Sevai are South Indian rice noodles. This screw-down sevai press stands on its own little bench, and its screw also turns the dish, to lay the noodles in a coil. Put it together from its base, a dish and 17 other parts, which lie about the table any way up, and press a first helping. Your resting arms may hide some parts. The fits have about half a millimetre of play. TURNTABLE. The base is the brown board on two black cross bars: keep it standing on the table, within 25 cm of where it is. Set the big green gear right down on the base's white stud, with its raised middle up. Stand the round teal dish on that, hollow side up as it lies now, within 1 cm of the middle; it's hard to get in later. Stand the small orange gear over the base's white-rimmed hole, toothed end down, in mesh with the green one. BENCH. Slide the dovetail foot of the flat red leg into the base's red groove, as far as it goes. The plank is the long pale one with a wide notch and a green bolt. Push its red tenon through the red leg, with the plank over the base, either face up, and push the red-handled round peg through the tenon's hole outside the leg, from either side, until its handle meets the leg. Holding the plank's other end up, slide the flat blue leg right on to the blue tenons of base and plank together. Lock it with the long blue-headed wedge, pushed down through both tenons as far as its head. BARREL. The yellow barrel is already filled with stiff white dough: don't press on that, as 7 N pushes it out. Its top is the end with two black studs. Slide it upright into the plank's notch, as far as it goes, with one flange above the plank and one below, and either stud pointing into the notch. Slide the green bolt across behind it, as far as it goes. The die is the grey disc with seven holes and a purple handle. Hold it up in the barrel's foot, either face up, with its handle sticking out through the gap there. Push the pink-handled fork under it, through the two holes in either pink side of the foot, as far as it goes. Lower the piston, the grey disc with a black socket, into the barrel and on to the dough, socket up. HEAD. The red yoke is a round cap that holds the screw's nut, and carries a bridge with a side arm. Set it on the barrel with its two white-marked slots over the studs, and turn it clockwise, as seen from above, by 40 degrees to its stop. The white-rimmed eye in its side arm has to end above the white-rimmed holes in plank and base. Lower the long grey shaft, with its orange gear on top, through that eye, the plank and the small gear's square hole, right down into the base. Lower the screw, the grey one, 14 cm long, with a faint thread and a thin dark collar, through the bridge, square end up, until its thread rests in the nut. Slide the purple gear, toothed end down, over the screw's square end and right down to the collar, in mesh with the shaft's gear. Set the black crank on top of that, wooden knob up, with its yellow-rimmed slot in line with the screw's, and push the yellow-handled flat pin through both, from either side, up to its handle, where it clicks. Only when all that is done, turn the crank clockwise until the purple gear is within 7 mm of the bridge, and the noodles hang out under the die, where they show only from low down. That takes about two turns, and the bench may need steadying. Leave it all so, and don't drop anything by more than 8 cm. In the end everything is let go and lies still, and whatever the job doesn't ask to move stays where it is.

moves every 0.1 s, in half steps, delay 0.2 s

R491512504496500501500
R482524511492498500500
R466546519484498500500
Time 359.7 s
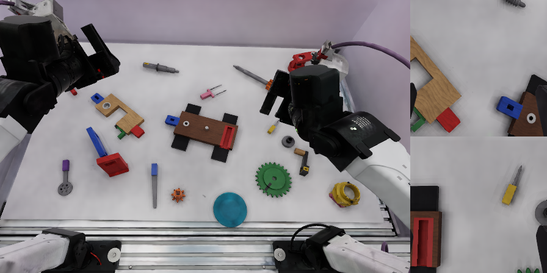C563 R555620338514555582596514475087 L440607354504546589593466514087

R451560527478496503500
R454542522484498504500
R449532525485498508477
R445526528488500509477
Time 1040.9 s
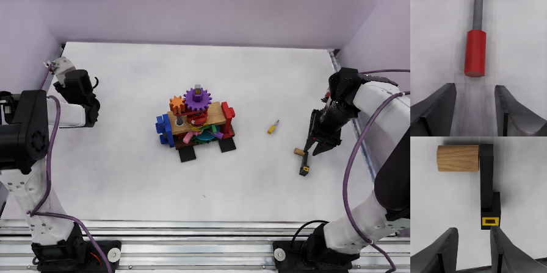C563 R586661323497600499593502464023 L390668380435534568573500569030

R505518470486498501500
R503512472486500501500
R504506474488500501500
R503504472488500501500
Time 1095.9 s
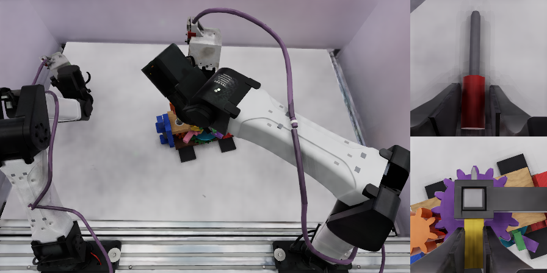C563 R499614342503555583600502496013 L383671388438533571575499566022

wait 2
L500500500
L498504500
L499504502
L500504502
L500502502500500500479
L500502500500500500478
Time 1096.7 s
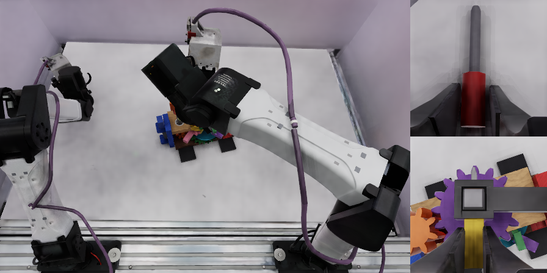C563 R499614342503555583600502496013 L383672388438534570575500566022

L500504500500500500486
L500504500500500500486
L500502500500500500486
hold
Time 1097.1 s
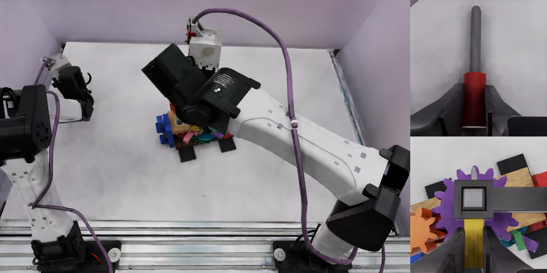C563 R499614342503555583600502496013 L383672388438534571575500566015

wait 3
L500490500
L500478500
L500460500
L500442500
L500426500
L500412500
L499414506506500501490
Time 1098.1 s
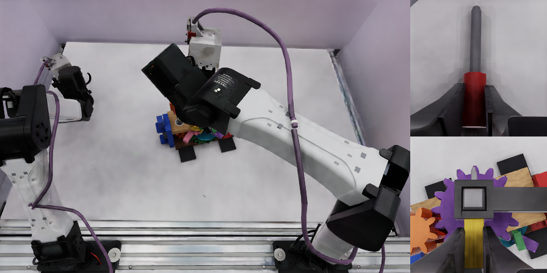C563 R499614342503555583600502496013 L383672387438535570575500566015

L499420511511500501490
L497430513511500501490
L499438513511500501490
L498438515511500501490
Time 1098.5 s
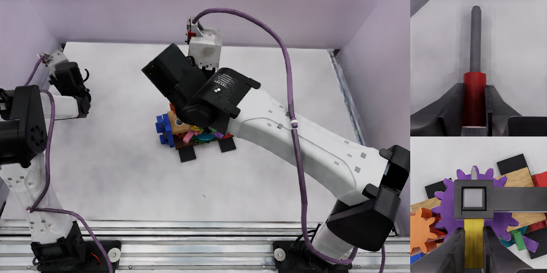C563 R499614342503555583600502496013 L383669386438537569575502566015

L498436515513500501490
L498438515513500501490
L499450511511500501490
L499474506
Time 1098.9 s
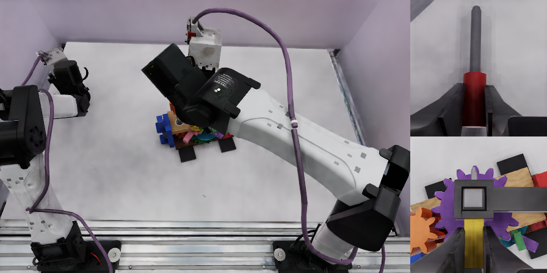C563 R499614342503555583600502496013 L383666387438536569575501566015

hold
L500516498
L501518496
L500518498
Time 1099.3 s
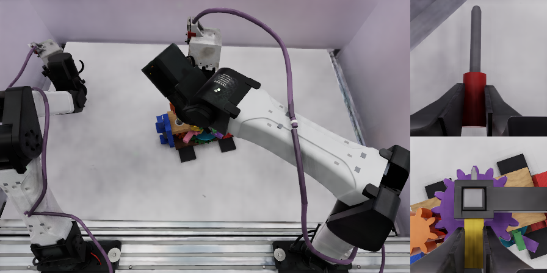C563 R499614342503555583600502496013 L383659388438532571575498566015

L500516498
L500516498
L500516498
L500516498
L500516498
L500514498
L500514498
L500508498
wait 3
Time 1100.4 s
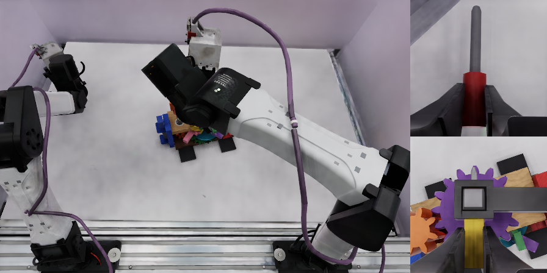C563 R499614342503555583600502496013 L383661388438533571575499566015

R500500500500500500514 L516496490501502498490
R500500500500500500513 L532494480503502497490
R500500500500500500512 L548492468505504495490
L558480461509504494490
R506494482498502499500 L568452465517504494490
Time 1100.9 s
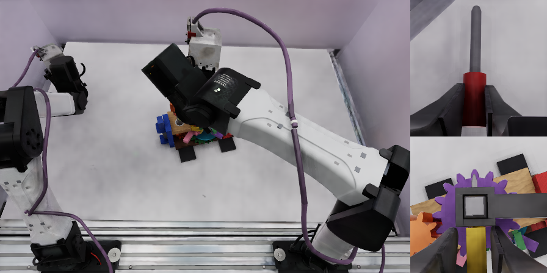C563 R499614342503555583600502496024 L383664386438536570575500566015

R510488465497504497500 L571430472523504492490
R506478451495500497500 L567426469525502494490
R498464443498496499500 L559434465523502492490
R507450453497492503500 L558446459521500493490
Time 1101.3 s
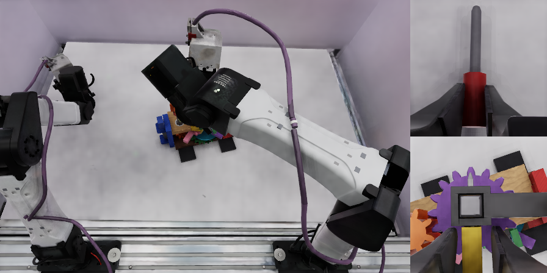C563 R500615341504557582600500495025 L393666380442539572577497564015

R523440468498492507500 L557450457519500493490
R548438486494494508475 L557450457519500493490
R559438496492492508475 L557450457519500493490
R567450504487492507484 L555450456518500491490
